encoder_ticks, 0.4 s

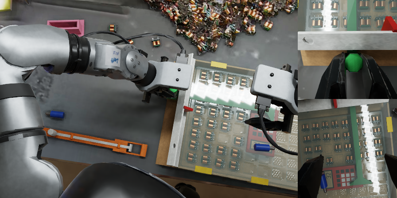R joints -86 -57 75 20 36 12 74, 312 -99 142, -11 48 -87, 98 21 -1, 79. L joints -95 61 -115 -8 -74 13 -12, 283 52 53, 20 -57 -79, -96 -30 -2, 18. Camera 100 17 724, 20 11 -97, 47 -88 0
1068,1395,2896,2270,2458,2179,2896,79,964,2748,744,1955,1208,2199,1915,18

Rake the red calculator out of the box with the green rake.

1068,1395,2896,2270,2458,2179,2896,80,968,2715,745,2080,1216,2171,1819,0
